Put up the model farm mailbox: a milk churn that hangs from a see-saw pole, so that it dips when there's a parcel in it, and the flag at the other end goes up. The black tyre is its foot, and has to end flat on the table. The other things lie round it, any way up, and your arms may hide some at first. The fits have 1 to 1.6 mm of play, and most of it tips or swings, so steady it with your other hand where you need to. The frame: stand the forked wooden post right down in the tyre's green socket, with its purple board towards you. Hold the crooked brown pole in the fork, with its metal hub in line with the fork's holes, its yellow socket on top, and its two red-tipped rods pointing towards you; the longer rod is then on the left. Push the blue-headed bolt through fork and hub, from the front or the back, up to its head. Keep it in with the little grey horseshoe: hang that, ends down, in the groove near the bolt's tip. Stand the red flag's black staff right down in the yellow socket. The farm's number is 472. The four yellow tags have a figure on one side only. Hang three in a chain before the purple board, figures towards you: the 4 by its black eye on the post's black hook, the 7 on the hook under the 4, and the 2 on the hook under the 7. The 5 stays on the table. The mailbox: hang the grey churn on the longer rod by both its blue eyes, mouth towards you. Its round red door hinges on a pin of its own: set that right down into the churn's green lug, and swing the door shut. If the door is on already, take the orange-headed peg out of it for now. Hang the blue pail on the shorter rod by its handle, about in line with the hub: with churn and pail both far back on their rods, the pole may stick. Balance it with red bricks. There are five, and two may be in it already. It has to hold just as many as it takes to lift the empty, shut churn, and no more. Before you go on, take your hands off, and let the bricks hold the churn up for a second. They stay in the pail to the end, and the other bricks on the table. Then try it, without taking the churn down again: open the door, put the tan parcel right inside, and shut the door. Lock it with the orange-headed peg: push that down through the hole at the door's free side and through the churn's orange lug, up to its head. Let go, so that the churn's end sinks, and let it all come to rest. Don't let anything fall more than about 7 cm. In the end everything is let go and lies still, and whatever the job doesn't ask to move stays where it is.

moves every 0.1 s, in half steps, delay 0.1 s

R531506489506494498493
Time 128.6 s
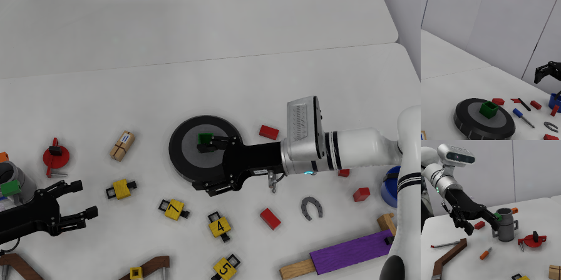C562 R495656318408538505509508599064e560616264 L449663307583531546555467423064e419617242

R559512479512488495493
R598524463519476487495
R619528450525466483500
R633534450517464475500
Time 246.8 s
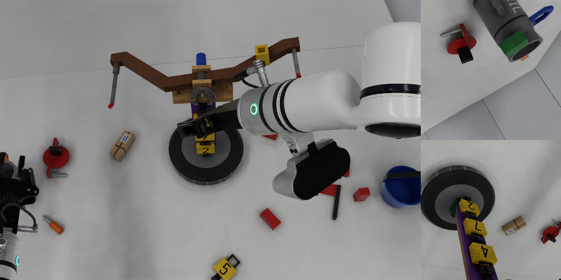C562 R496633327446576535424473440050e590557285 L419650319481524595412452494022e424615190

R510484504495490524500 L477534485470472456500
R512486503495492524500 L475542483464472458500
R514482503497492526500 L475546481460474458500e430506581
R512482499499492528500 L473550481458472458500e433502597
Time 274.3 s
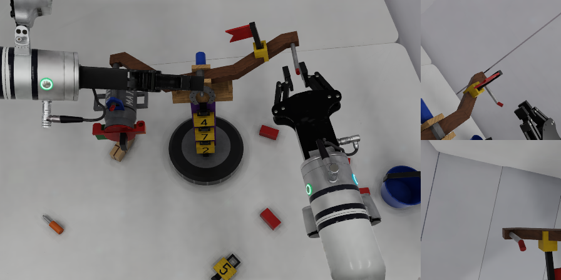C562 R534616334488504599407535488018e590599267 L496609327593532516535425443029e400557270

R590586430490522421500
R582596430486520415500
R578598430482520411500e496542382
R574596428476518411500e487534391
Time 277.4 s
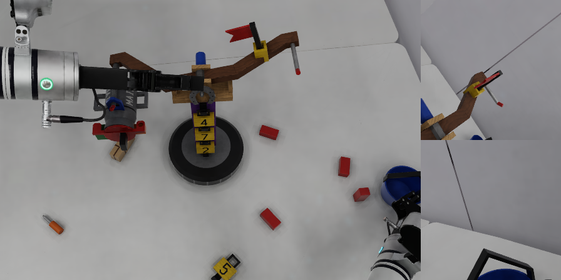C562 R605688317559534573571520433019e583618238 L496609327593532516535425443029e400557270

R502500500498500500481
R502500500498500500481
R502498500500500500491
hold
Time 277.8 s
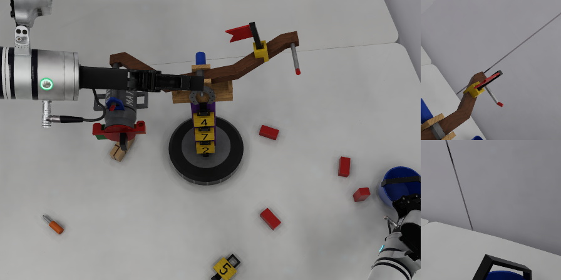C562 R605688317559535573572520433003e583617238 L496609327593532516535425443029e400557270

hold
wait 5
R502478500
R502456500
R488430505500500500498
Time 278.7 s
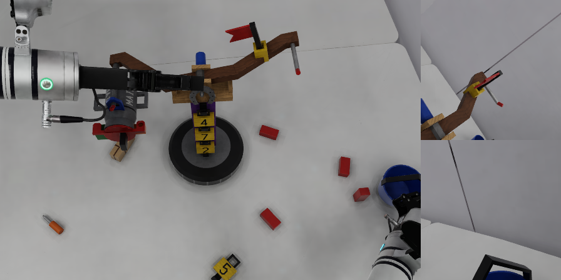C562 R605684317558535574572520434003e586616238 L496609327593532516535425443029e400557270

R469414511498498500498
R433412523488480495498
R410414530474466491498
R390424531482458499498e544456546
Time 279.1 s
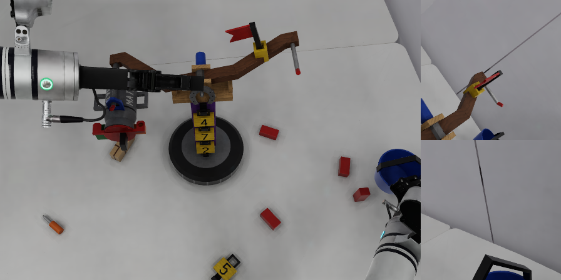C562 R595669320553539576579511440003e593611239 L496609327593532516535425443029e400557270

R380430530494454510498e540454544
R382432528501460512498
R384424532507468512498
R388420535504482508498
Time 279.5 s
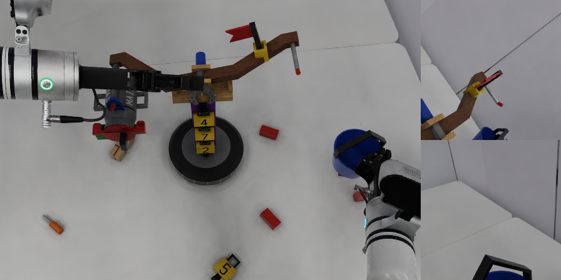C562 R568652326524544587593514467003e596605249 L496609327593532516535425443029e400557270

R396416539502494504498
R400426535508504506498
R411438526514508505498e389538563
R427454516514510505498e400530541
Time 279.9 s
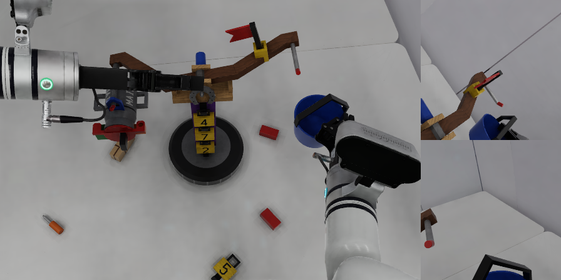C562 R553638332525541588593515467003e585610258 L496609327593532516535425443029e400557270

R439460513514510503498
R468482506508506502498
R484494501
hold
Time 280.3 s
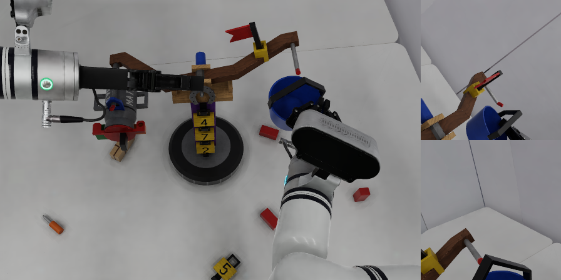C562 R544632335529535589591519463003e570614264 L496609327593532516535425443029e400557270

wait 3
R497502516496508500498
R497504530492514498498
R492504538490516498498
R492506540490518500498
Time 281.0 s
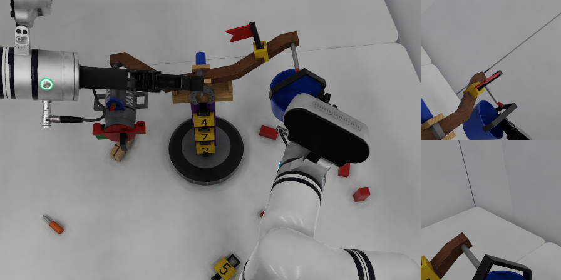C562 R544633340537538585587516454003e564613267 L496609327593532516535425443029e400557270

R490504536492516500498
R488502531492512500498
R491508518496506500498
R494512506
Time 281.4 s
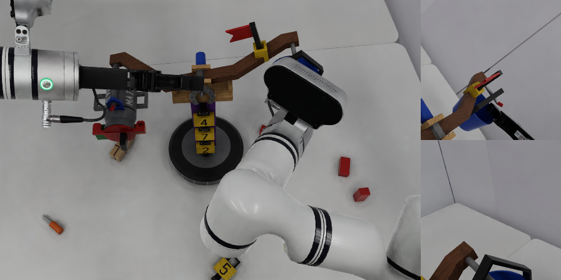C562 R544633346545542579582514445003e557611271 L496609327593532516535425443029e400557270

R498516500
R500516500e506494506
R498510500e506494508
hold
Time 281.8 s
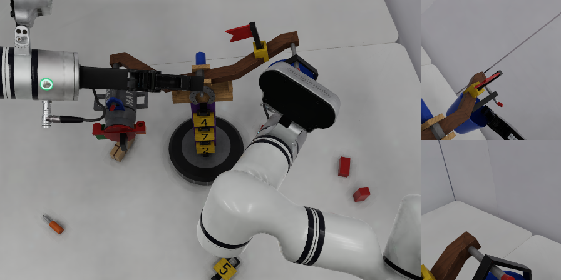C562 R543637345545542579583514445003e556611271 L496609327593532516535425443029e400557270

hold
hold
R502500502500500498514
R502500500500500500509
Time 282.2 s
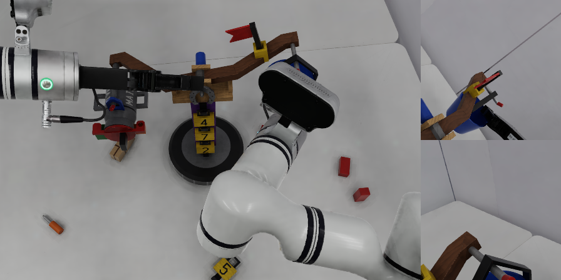C562 R543637345545542579583514445005e556611272 L496609327593532516535425443029e400557270

R500500500500500500506
hold
hold
hold
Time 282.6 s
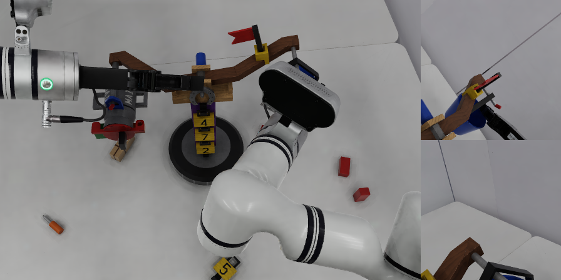C562 R543636346545542579583514445012e556611272 L496609327593532516535425443029e400557270

R489492481
R480482465
R470476456
R470476454
R502502454494490502500
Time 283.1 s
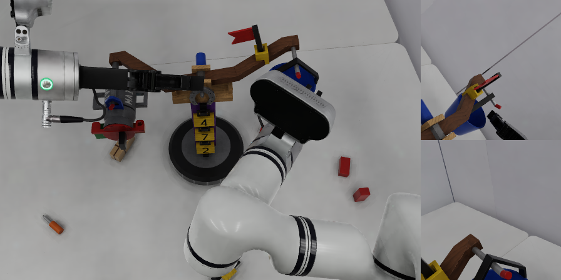C562 R540633339546542578582513445012e555611271 L496609327593532516535425443029e400557270

R534526456490482500500
R586558466486482497524
R605576481486478497524
R615586476484476495516
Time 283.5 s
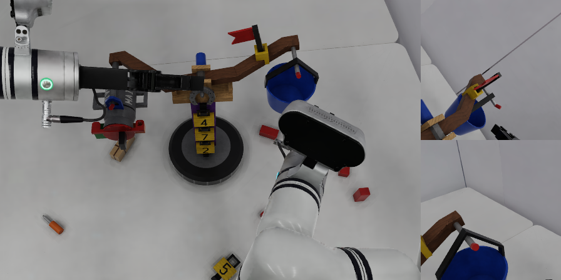C562 R547639332534547582590510457027e569612265 L496609327593532516535425443029e400557270

R612590467482474495500
R593590444478468495500
R578588420476464493500e626392428
R563584405478464495500e592398428
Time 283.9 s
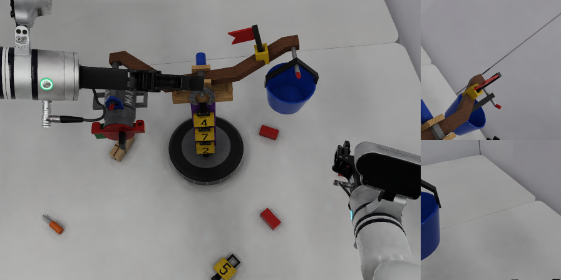C562 R565658323517557580597505476036e601600250 L496609327593532516535425443029e400557270

R559578401480466495500
R556584415482468493500
R551586434482470493500
R534570470488478495500
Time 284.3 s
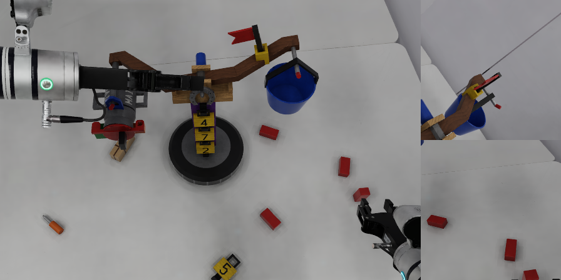C562 R575675306499567574600502500036e613584239 L496609327593532516535425443029e400557270

R520556497492486498500e499506480
R506528508496494500500e499510480
R502512496
R498504494
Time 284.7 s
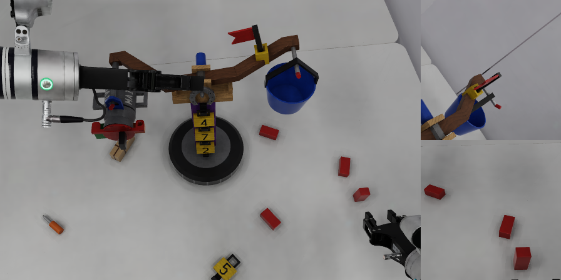C562 R579684305494571571600500509036e614583236 L496609327593532516535425443029e400557270

hold
hold
R495510530500498500500
R491520560500496500500
R490526576
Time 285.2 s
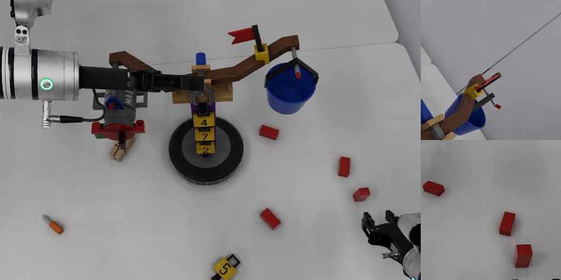C562 R578686310494571570600500509036e613585239 L496609327593532516535425443029e400557270

R489532568e481534529
R490530548e481532513
R491528530
R495518514
